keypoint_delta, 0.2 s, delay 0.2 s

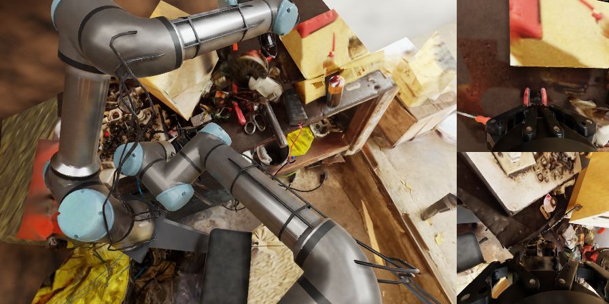R -271 758 351, 25 87 43, 25 -49 84, 88. L -32 752 730, -9 100 -3, 35 0 -94, 0. Camera 793, -20 90 39, 98 22 0

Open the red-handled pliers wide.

R501501502500500499500499499 L498502500502500496498500504
